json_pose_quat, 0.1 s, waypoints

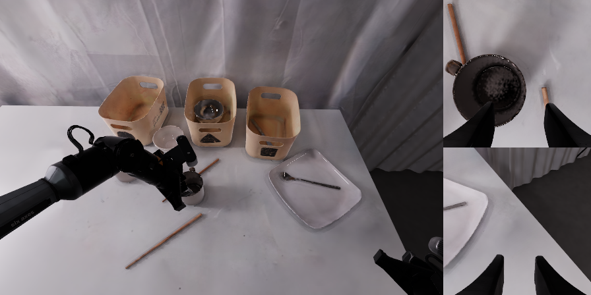R 155 -409 204, 62 -46 -63, -58 -81 2, 25. L 337 56 142, 19 -36 -91, -89 -46 -1, 39. Camera 86 -47 638, 61 1 -80, 2 -100 0
{"right": {"position": [0.155, -0.409, 0.204], "rotation": [0.140, 0.863, -0.271, 0.404], "gripper": 0.025}, "left": {"position": [0.337, 0.056, 0.142], "rotation": [0.105, 0.837, -0.507, 0.179], "gripper": 0.039}}

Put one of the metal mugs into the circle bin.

{"right": {"position": [0.155, -0.408, 0.205], "rotation": [0.136, 0.863, -0.271, 0.403], "gripper": 0.026}, "left": {"position": [0.338, 0.046, 0.122], "rotation": [0.106, 0.836, -0.507, 0.181], "gripper": 0.037}}
